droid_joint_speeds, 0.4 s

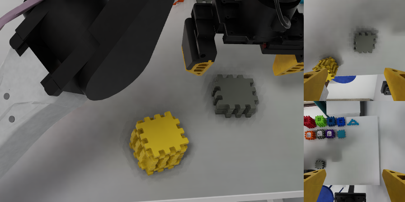R joints -12 77 98 -84 -6 -10, 276 -352 301, 46 1 -89, 0 -100 -2, 94. L joints -61 134 128 -84 1 -59, 217 -87 103, 0 -1 -100, -3 -100 1, 93. Camera -247 215 721, 54 -24 -81, -15 -97 19

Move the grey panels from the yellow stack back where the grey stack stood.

[0.00, 0.00, 0.00, 0.00, 0.00, 0.00, 0.00, 0.00, 0.00, 0.00, 0.00, 0.00, 0.00, 0.00]
